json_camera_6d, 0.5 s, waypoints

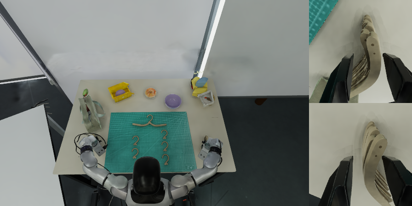R 344 313 1162, 8 45 89, -80 -50 33, 35. L -396 291 1176, -13 41 90, -72 58 -37, 36. Camera 1179, 0 -55 -84
{"right": {"position": [0.344, 0.313, 1.162], "rotation": [-0.595, 0.737, -0.321, -0.800, -0.503, 0.327], "gripper": 0.035}, "left": {"position": [-0.396, 0.291, 1.176], "rotation": [0.678, 0.701, -0.221, -0.724, 0.583, -0.369], "gripper": 0.036}}

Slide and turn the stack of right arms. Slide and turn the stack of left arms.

{"right": {"position": [0.346, 0.321, 1.175], "rotation": [-0.591, 0.743, -0.314, -0.801, -0.497, 0.333], "gripper": 0.035}, "left": {"position": [-0.399, 0.302, 1.189], "rotation": [0.679, 0.702, -0.215, -0.721, 0.580, -0.380], "gripper": 0.035}}
